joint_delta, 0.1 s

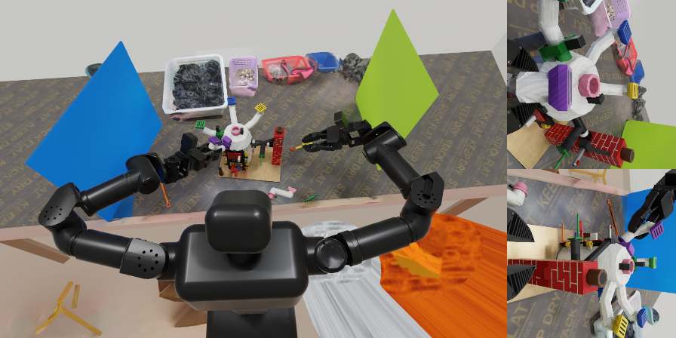R joints 72 -105 -66 -92 -66 1 64, 480 -254 224, 13 86 -49, 99 -14 0, 25. L joints -105 76 -107 -134 93 21 16, 474 109 214, 65 -60 -47, -68 -73 0, 26. Camera -167 -34 1178, 49 0 -87, -3 -100 -1

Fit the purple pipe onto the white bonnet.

R500500500500500500500501 L501493500506501498500474
